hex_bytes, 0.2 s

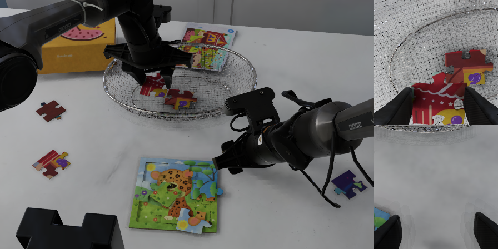R 110 584 468, -18 82 55, 93 -5 36, 71. L -62 542 614, 12 97 19, 96 -7 -25, 50. Camera 616, 0 74 67, 100 0 0

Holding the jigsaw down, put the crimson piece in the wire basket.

82790180974C72791F49C8077D58FE8147C792E899
